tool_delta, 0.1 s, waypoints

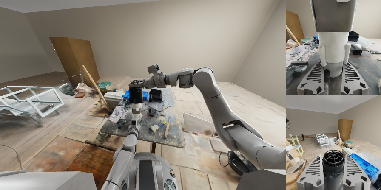R -58 222 552, -79 31 54, 56 0 83, 92. L -55 601 548, 5 37 93, 100 0 -6, 78. Base. Camera 632, 0 50 87, 100 0 0

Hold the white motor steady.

R481500506500499500489 L500500500499499500492
